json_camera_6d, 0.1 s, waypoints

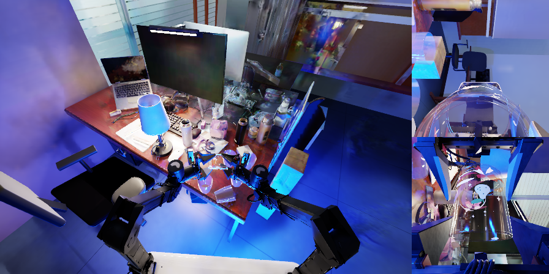R 76 108 771, -75 -47 46, -1 -69 -72, 76. L 32 114 771, 88 -36 33, -1 -69 -72, 87. Camera 846, 0 -69 -73
{"right": {"position": [0.076, 0.108, 0.771], "rotation": [-0.660, 0.549, -0.512, -0.010, -0.689, -0.725], "gripper": 0.076}, "left": {"position": [0.032, 0.114, 0.771], "rotation": [-0.484, -0.629, 0.609, -0.010, -0.692, -0.722], "gripper": 0.087}}

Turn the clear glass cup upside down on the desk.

{"right": {"position": [0.076, 0.109, 0.771], "rotation": [-0.658, 0.554, -0.510, -0.010, -0.684, -0.730], "gripper": 0.050}, "left": {"position": [0.036, 0.111, 0.771], "rotation": [-0.485, -0.633, 0.604, 0.002, -0.691, -0.723], "gripper": 0.087}}
